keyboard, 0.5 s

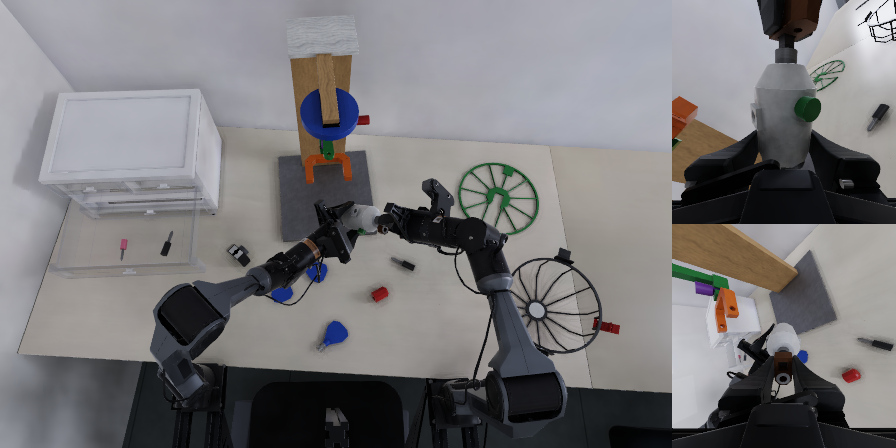R 129 828 338, -59 70 40, 68 70 -21, 22. L 59 908 384, 70 23 67, 39 66 -64, 58. Camera 1088, 2 93 37, 100 -2 0

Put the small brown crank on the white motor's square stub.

R> a9 f10 w5 x22 L> x42
